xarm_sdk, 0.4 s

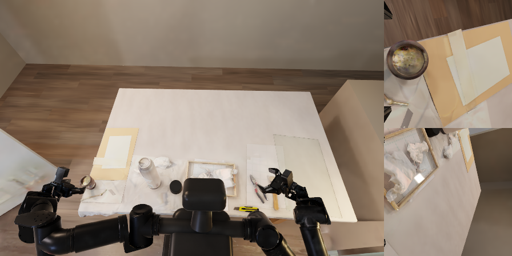R 286 -315 219, 57 71 -42, 78 -63 -1, 107. L 228 693 133, 53 -18 -83, -33 -94 0, 102. Camera -113 18 1270, 55 4 -83, 5 -100 -1
right.set_servo_cartesian([286.2, -314.6, 218.7, -179.3, -65.0, 50.3])
right.set_gripper_position(850)
left.set_servo_cartesian([227.8, 692.5, 133.0, -180.0, -34.3, -19.2])
left.set_gripper_position(813)

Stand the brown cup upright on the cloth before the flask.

right.set_servo_cartesian([286.2, -314.5, 218.8, -179.2, -65.1, 50.2])
left.set_servo_cartesian([232.2, 693.2, 121.6, -180.3, -34.0, -18.8])
left.set_gripper_position(814)
